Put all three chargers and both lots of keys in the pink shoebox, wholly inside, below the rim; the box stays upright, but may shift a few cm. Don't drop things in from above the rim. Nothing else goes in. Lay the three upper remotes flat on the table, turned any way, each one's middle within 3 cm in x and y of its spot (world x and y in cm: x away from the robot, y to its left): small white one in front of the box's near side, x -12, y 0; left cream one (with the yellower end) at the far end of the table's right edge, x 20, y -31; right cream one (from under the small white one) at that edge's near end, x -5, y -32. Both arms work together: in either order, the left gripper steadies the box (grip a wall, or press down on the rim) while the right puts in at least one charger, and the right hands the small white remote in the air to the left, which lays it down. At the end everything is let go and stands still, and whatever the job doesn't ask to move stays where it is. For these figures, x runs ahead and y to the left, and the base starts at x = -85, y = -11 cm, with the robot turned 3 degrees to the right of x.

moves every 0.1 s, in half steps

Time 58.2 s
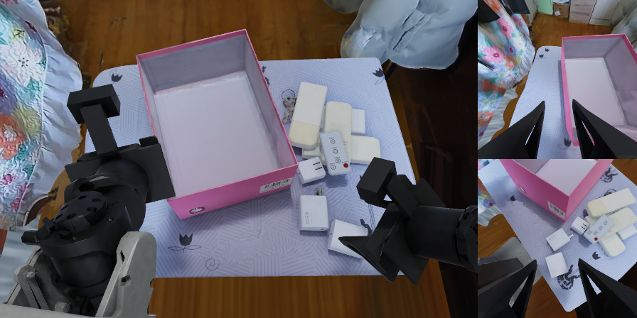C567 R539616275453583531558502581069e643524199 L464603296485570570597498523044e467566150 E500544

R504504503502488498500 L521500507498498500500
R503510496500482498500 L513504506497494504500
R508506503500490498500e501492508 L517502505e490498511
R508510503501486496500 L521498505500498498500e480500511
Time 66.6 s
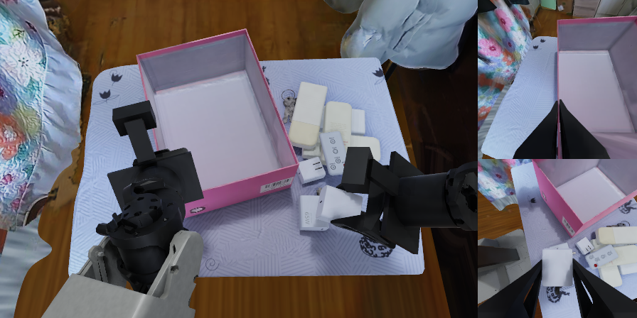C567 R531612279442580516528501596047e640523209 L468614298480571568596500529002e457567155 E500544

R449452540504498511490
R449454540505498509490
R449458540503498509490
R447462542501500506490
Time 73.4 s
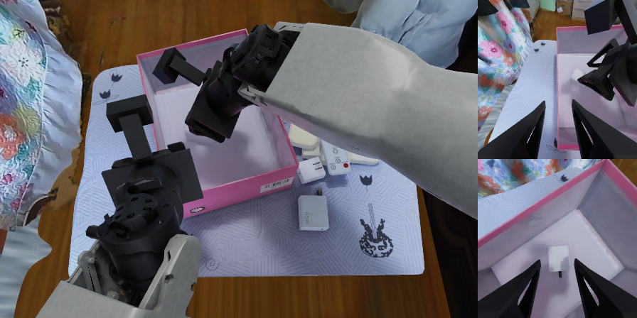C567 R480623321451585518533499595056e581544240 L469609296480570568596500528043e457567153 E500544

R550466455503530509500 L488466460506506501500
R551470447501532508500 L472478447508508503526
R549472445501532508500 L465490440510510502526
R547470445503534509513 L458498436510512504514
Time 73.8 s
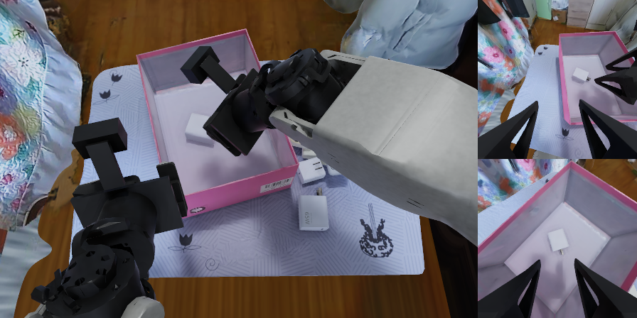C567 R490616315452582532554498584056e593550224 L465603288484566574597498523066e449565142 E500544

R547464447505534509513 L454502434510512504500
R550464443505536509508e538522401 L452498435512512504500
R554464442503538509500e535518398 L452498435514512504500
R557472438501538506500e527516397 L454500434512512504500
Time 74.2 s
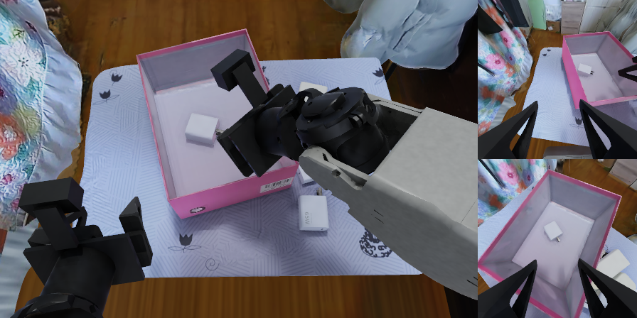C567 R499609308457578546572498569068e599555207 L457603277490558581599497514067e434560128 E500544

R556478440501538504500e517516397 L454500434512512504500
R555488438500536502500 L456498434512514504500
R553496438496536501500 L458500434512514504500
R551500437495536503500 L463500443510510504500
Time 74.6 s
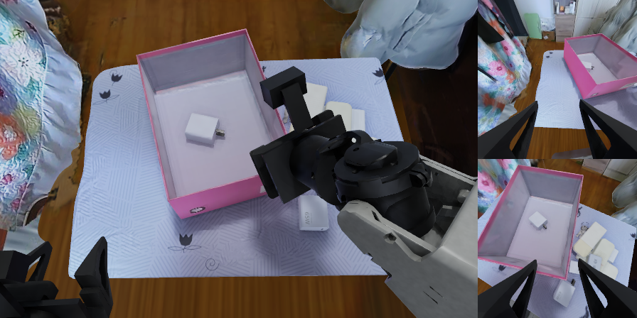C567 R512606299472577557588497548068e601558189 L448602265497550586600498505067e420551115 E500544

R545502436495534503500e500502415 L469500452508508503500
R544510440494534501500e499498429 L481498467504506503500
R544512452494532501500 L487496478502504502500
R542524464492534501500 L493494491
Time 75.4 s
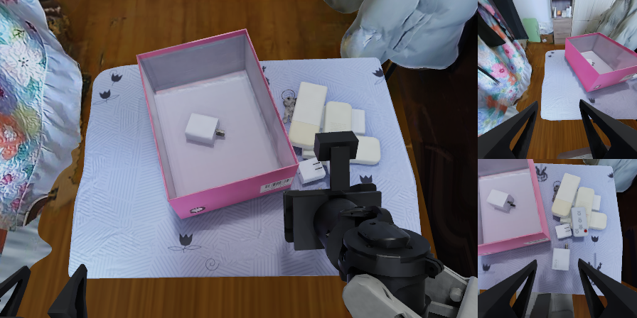C567 R526617283497584554600500506068e589562164 L443603257500547588600500501068e414545109 E500544

R508516499498510500500 L502496500
R508514499498508500500e474502486 L502496500
R506514499498506502500e470502485 L500496500
R501518494496506501500
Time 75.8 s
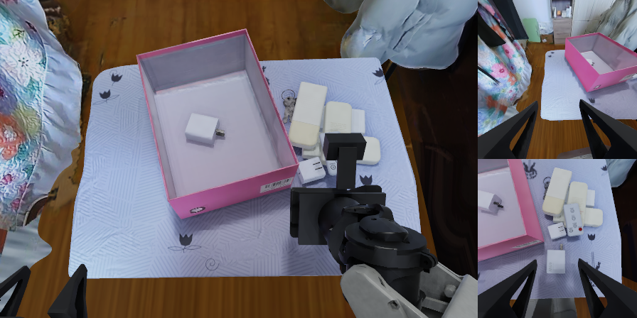C567 R529620284501585553600499500068e585563163 L443603257500547588600500501067e414545109 E500544

R497516491 L500496500
R501512496498504500500 L500496500
R504510499 L500496500
R504512501 L500496500
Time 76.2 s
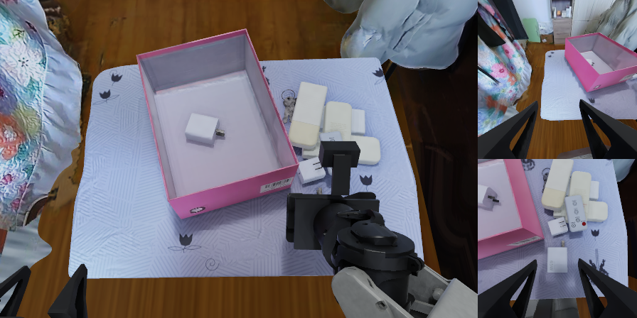C567 R529624283502585552600499498068e582563162 L443603257500547588600499501068e414545109 E500544

R502508500e483498491
Re485498492
R494498497
hold
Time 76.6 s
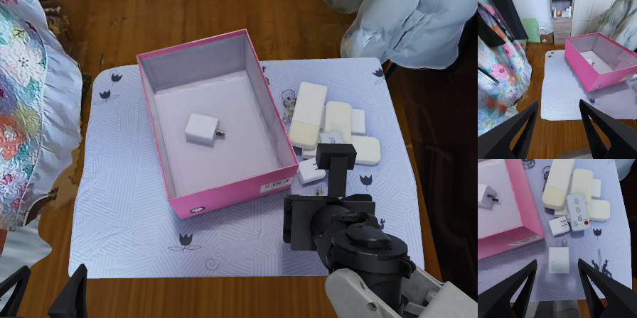C567 R528624283502585552600499498068e580564161 L443603257500547588600500501068e414545109 E500544

R504496501
R504496503
R502496500
R502496500
R502496500
R502496500
R502496500
R502496500
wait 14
R502504502
R504512503498500502500
R504530503494500501500
R503542505492500501500
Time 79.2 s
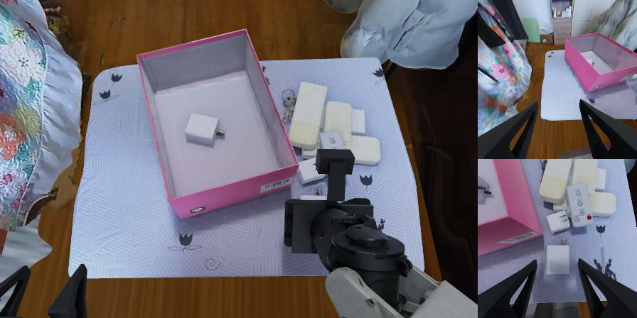C567 R529630282501587549600500498068e580564162 L443603257500547588600500501068e414545109 E500544

R503538509
R501530506
R499518504
R498510502e488500500
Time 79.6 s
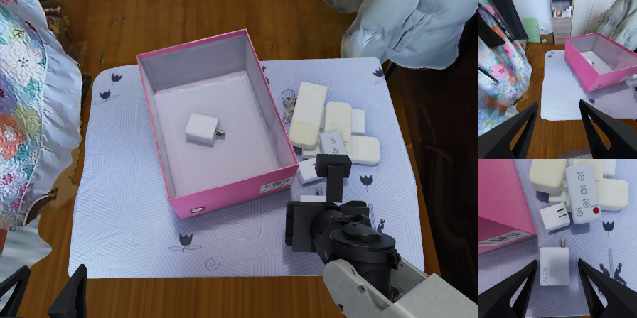C567 R530636282501588548600500498068e580564164 L443603257500547588600500501068e414545109 E500544

R495500503500500500460e488498500
R496498501500500500460
R498496502500500500460
R500496502500500500460
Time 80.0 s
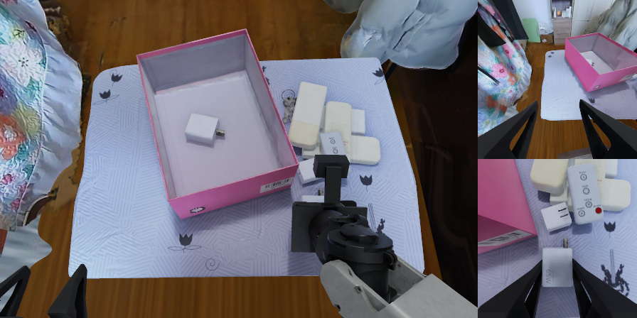C567 R529636283501588548600500498045e579564164 L443603257500547588600500501068e414545109 E500544

R500496502500500500460
R498496502500500500460
R498480502
R500462502
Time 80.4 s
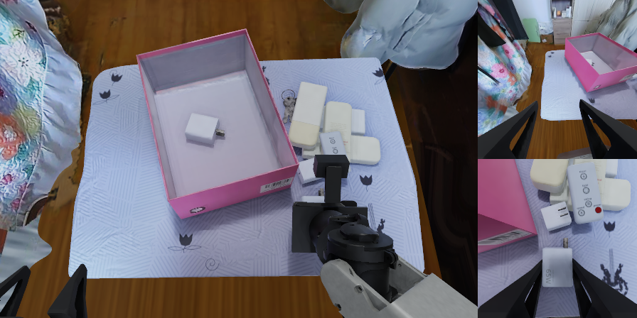C567 R530635282501588547600499498045e579564163 L443603257500547588600500501068e414545109 E500544

R499440504506500499490
R497428506512500500490
R496438501510500502490
R500448500508500499490
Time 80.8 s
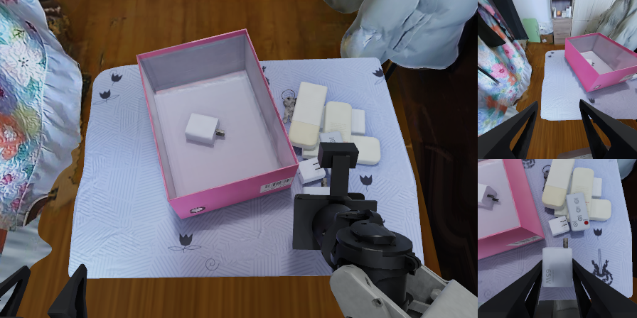C567 R528625283500586551600501498045e580564161 L443603257500547588600500501068e414545109 E500544

R502470500
R504484503e491496491
R506494503e491498494
R504494503
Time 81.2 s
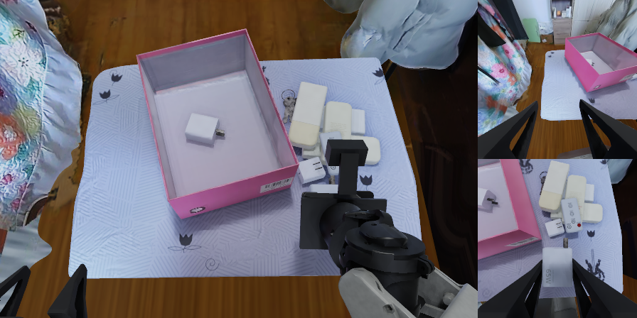C567 R531622283502585553600499498045e580563159 L443603257500547588600500501068e414545109 E500544

R496492501
R496492501
R495492503
R495492503
R495492503
R496492501
R498492502
R498492502
R498492502
R497492504
R498494502
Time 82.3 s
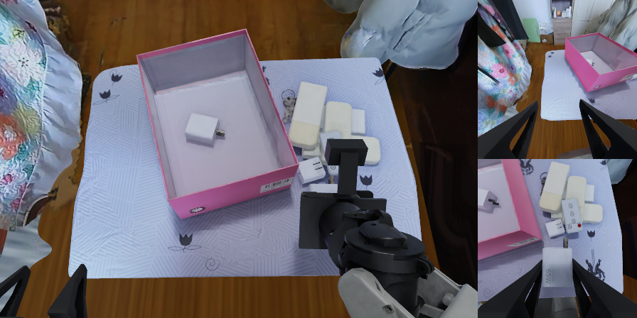C567 R530621283502585553600499498045e580563159 L443603257500547588600500501068e414545109 E500544

R500496502
R500496502
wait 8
R500490500
R500482500502500500490
R500464500506500501490
R502454498508500501490
R504442499510500500490
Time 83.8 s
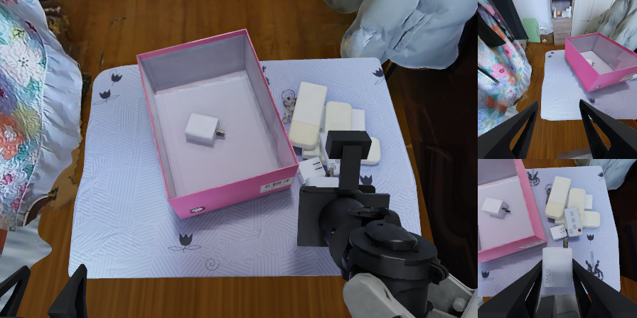C567 R528614283500582557600501499045e580563158 L443603257500547588600500501068e414545109 E500544

R502434498512502498490e494492475
R499436508512502498490e485496481
R490446511510502502490
R478462525508500501490
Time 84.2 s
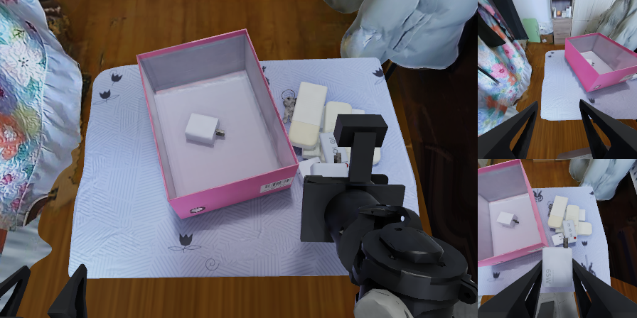C567 R528604285501578563600500498045e577563156 L443603257500547588600500501068e414545109 E500544

R473470540506502499490
R463482555e443512539
R456490560504502501490e434512544
R450496557
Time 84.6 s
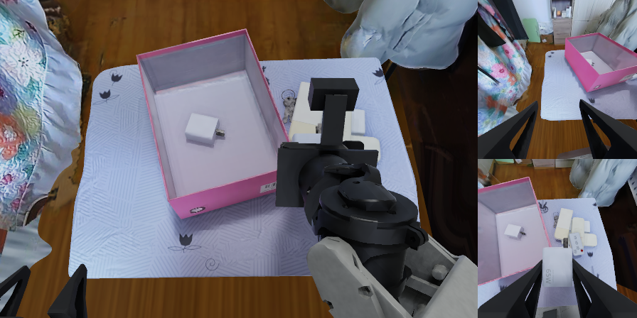C567 R522601294503576565600499497045e570565162 L443603257500547588600500501068e414545109 E500544

R454494559
R456494562502502500490
R460492562e441500551
R458492562e439498551
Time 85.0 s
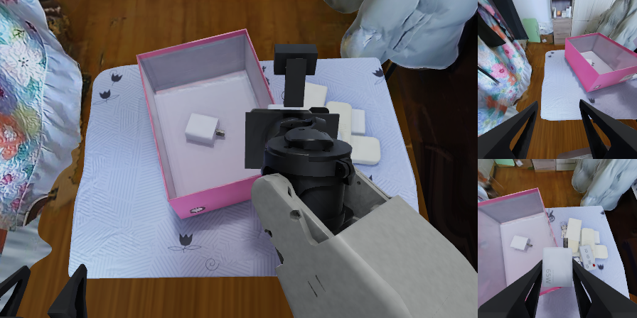C567 R512601307503575566600499496045e559567174 L443603257500547588600500501068e414545109 E500544

R448494558
R454498559
R458502558500502500490
R461514554496504501490
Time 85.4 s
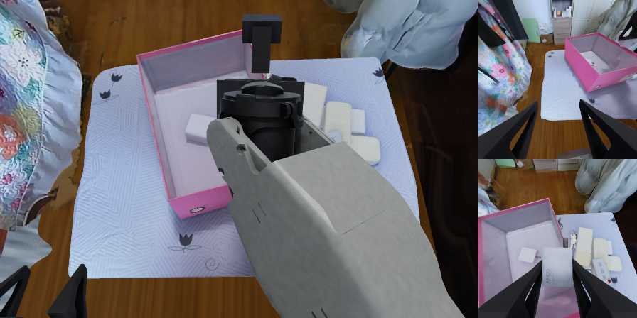C567 R505602317503575566600499496045e551566184 L443603257500547588600500501068e414545109 E500544

R458522550491502503490
R460530548489502502490
R464536549490502500490
R466540547488502502490
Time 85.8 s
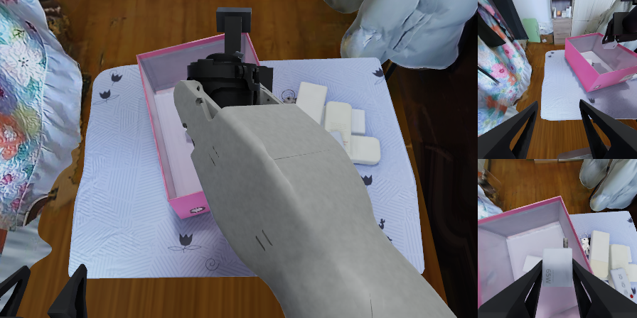C567 R497610326504579561600499495045e542564196 L443603257500547588600500501068e414545109 E500544

R464540545486502502490
R467540543486502502490e478472575
R465540543488502502490e483470578
R478540537490500500490
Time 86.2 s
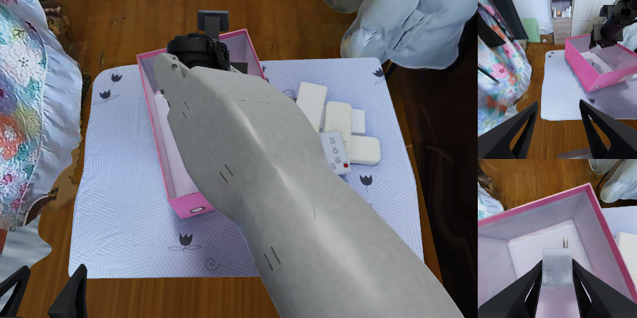C567 R489619333502586552600501495045e536559209 L443603257500547588600500501068e414545109 E500544

R489540529492502499490
R496526514
R499526504
R493524503498500502490e511492520
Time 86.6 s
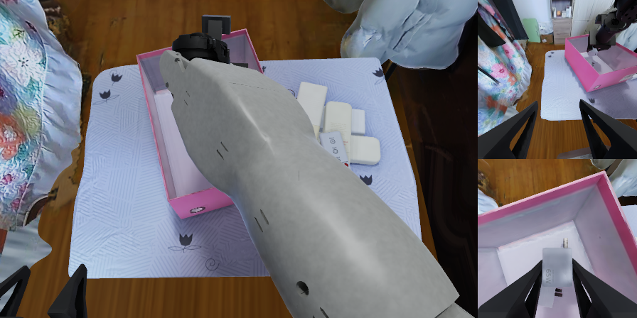C567 R488627337504587549600499493045e535556216 L443603257500547588600500501068e414545109 E500544

R496526499e515492521
R503518505
R515514508
R511514506
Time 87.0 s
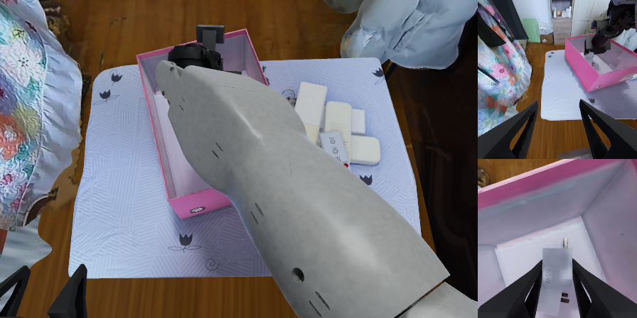C567 R487631337503588548600500494045e535555219 L443603257500547588600500501068e414545109 E500544

R506510501
R504510499
R504510501e513496510
R504508503e514496512
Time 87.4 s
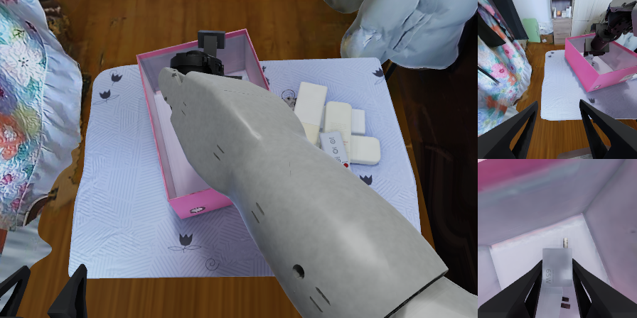C567 R486634337503588548600500494045e536555220 L443603257500547588600500501068e414545109 E500544

R508504503
R512504504
R508504501500502500514
R506500501500500500512
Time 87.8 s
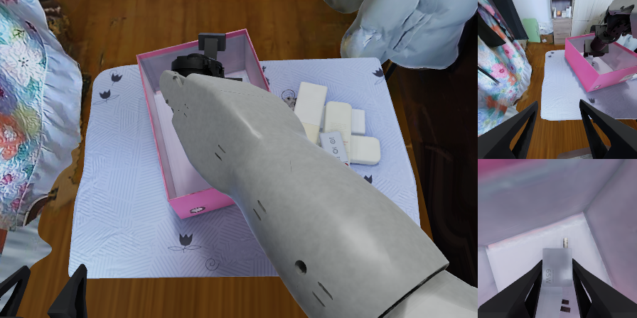C567 R487635337503588548600500494049e537555221 L443603257500547588600500501068e414545109 E500544

R504498501500500500511
R506500501
R506500501
R504498499
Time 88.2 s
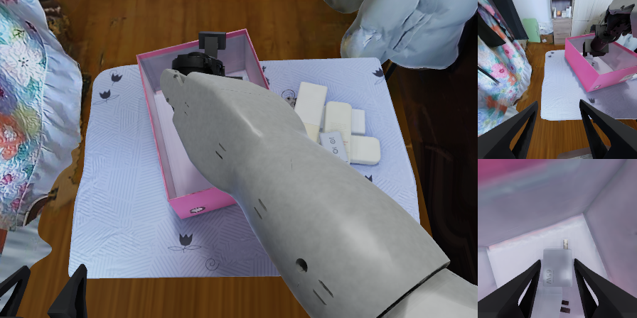C567 R487635337503588548600500494055e537555221 L443603257500547588600500501068e414545109 E500544

R504500499
R505502497
R507502497
R505502497
R505502497
R505502497
R505502497
R505502497
R504500499
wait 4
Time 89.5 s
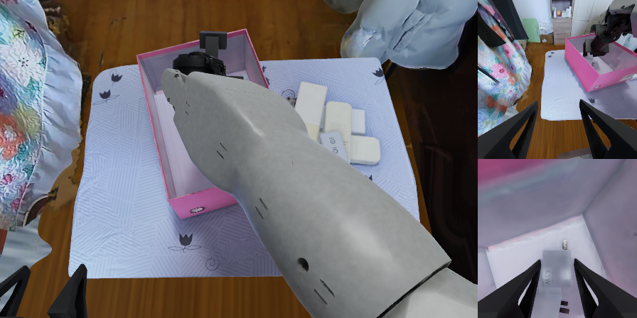C567 R487635338503587548600500494055e537555221 L443603257500547588600500501068e414545109 E500544

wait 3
R500490498
R500482500
R500468500
R500456500
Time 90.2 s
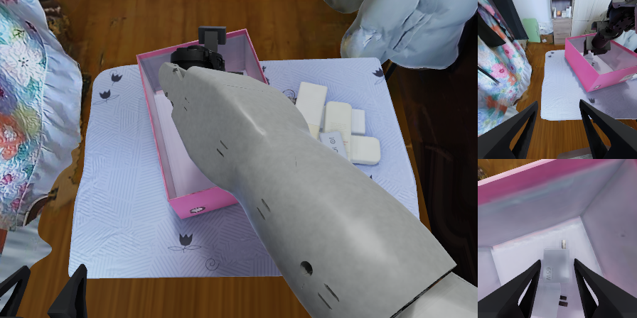C567 R487632337503588548600499494055e537555221 L443603257500547588600500501068e414545109 E500544

R504442499504500503500
R507436495506500501500
R518436489508498499500
R525438486510496500500
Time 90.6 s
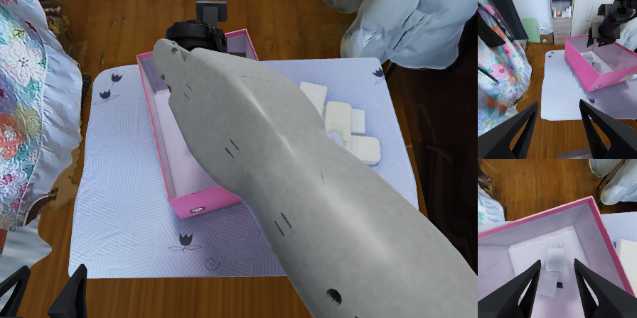C567 R489617337502585553600500495055e542558215 L443603257500547588600500501068e414545109 E500544

R533440483512496498506
R542444480514496498506
R546452477514494498500
R549460475512494498500
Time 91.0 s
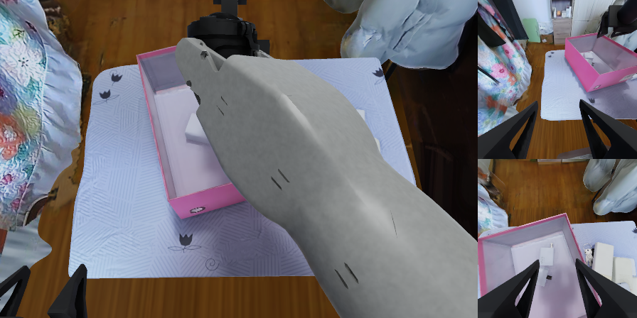C567 R495607335501580560600501498060e550562209 L443603257500547588600500501068e414545109 E500544

R555474472509494497500
R559482471506494499500
R566492468504494499500
R569500464502494498500
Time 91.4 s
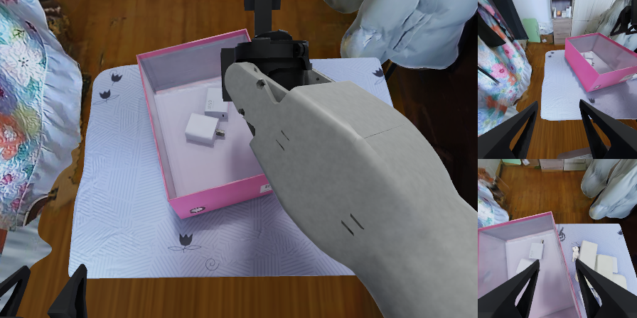C567 R505603329498576564600500502060e563564202 L443603257500547588600500501068e414545109 E500544

R570504467498494498500e559502459 L510496502502504500500
R568506468496494497500e557498463 L519496505502508498500
R560508469490494498500 L535496512502516498500
R556512468484494497500 L550494518504522499500
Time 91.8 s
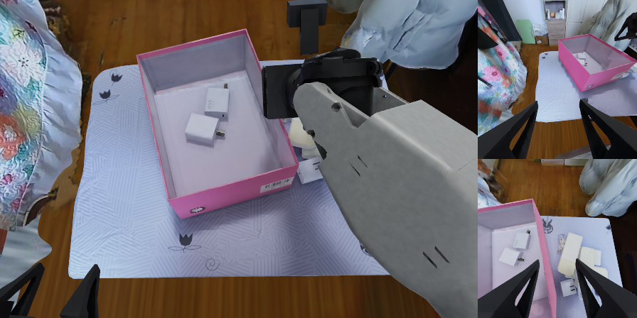C567 R520605322497580560600499507060e575564196 L449602258508545589600498492068e412546111 E500544

R547520473476496498500 L553492523506524501500
R544522477470496497500 L555492525504524501500
R538522480464496496500e572470556 L557492523504524501500
R545522487464496494500 L555492525506524501500
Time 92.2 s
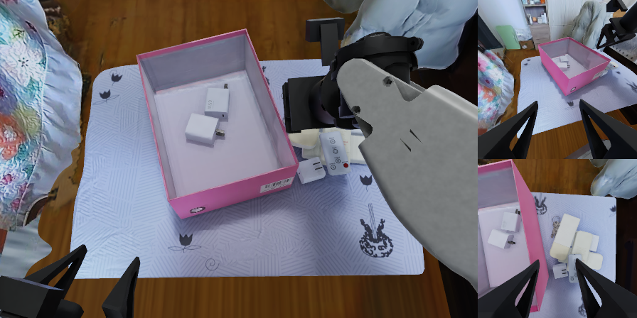C567 R526610316495591542599501511060e582562200 L461601262524543587597498475068e410547117 E500544

R558520491462496494500e628430610 L555494525506524501500
R570522493459496491500e616404612 L555494525504524501500
R572526495461498492500e601402605 L553492525504522499500
R569522501467498491500e594396610 L547488524504520501500
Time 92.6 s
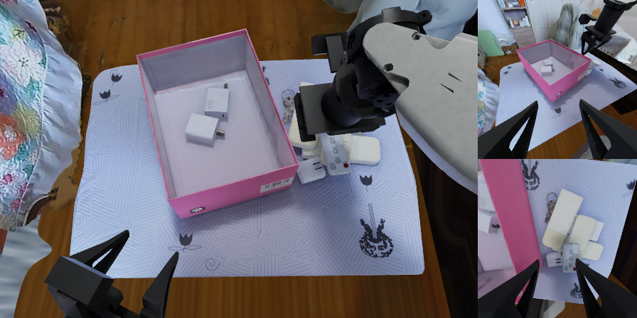C567 R530615312495597522599502514060e597552214 L472602264537541583592498460068e408548124 E500544

R557516509479500493500e569418588 L533488520504514501500
R545512511487502494500e544440564 L528492515504512501500e507508519
R532506515493502495500e526460543 L524496512502510500500
R516502513 L525498510502508498500
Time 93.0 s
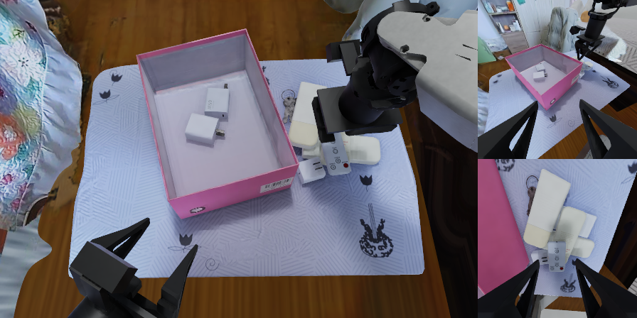C567 R539620312500599510599499514060e607540226 L479601267545539580587499451068e409550129 E500544

R505502507498500500500 L521496509502508498500
R500506500e512474526 L515494510502506500500
R499506496496500501500e517466531 L511496508
R503496509 L514496504500506500500
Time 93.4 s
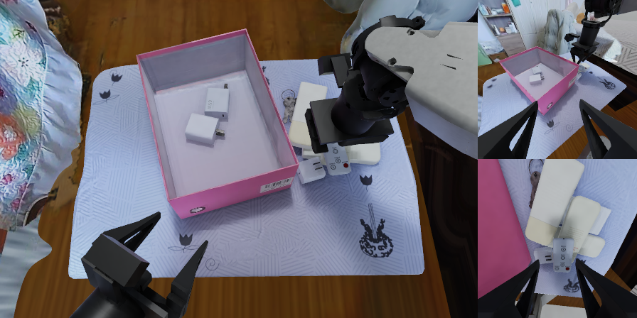C567 R537623309498600506599501515060e609537230 L482600268549538579585500447068e409551131 E500544

R514492525 L518498503500508500500
R508500515e510472526 L515498506500506500500
Re510474524 L507498507
R503496505 L501498504
